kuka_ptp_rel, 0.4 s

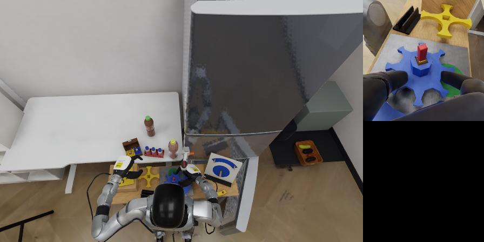R joints 7 -24 14 18 -38 -28 15, 246 -29 -23, -18 75 -63, 95 29 7, 49, tips -18 91 192, -20 153 199, -18 100 111, -38 101 108, -57 105 101. L joints 42 54 17 -15 9 -24 -3, 263 196 143, 28 -71 -65, 95 9 30, 52, tips 10 89 194, 11 156 199, 12 102 112, 31 108 109, 50 113 101. Camera -126 -32 1278, 53 0 -85, 4 -100 2

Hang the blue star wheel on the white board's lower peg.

R: PTP_REL {A1 -0.05, A2 -0.11, A3 0.31, A4 -0.29, A5 -0.13, A6 0.14, A7 -0.17}
R: GRIP(57.4)
L: PTP_REL {A1 0.56, A2 1.34, A3 1.72, A4 1.57, A5 -3.77, A6 -0.32, A7 -2.05}
L: GRIP(60.0)
